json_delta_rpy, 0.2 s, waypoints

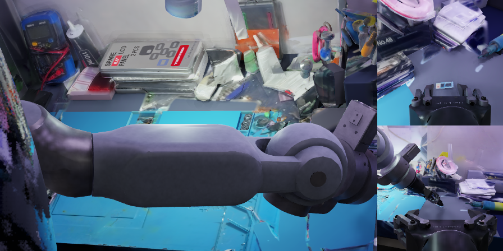R 424 -217 115, 95 16 -27, 17 -99 1, 102. L 618 -169 20, 55 -43 -71, -62 -79 0, 53. Camera -114 -196 852, 67 33 -66, 24 -94 -23

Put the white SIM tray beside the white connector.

{"left": {"position": {"x": 4.1, "y": -1.0, "z": -4.5}, "rotation": {"roll": 0.1, "pitch": -0.2, "yaw": 0.0}, "grip": 0.53}}
